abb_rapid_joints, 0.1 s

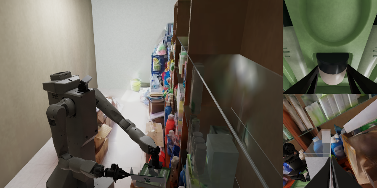R joints -3 -3 -10 103 -29 -24 19, 676 -250 524, 95 30 4, 29 -85 -44, 3. L joints 54 4 -46 -45 -58 38 91, 740 37 359, -1 9 -100, -98 -18 0, 57. Torso joints -415. Base. Head 23 28. Camera 1306 -1214 1518, -45 82 -34, 88 48 0
T_ROB_R: MoveAbsJ [-3.3,-2.6,-10.1,102.6,-28.6,-24.4,18.5], vmax, fine, tool0;
T_ROB_R: g_MoveTo 3.4;
T_ROB_L: MoveAbsJ [53.6,4.3,-46.1,-45.1,-57.8,37.6,90.7], vmax, fine, tool0;
T_ROB_L: g_MoveTo 56.7;
Set_torso [-415.0];
Set_base [0.0,0.0,0.0];
Set_head [23.4,27.9];

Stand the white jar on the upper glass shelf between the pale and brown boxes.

T_ROB_R: MoveAbsJ [-3.2,-4.0,-9.3,102.5,-29.6,-24.1,17.9], vmax, fine, tool0;
T_ROB_R: g_MoveTo 0.0;
T_ROB_L: MoveAbsJ [53.2,7.5,-47.5,-53.6,-58.4,41.0,92.1], vmax, fine, tool0;
T_ROB_L: g_MoveTo 50.3;
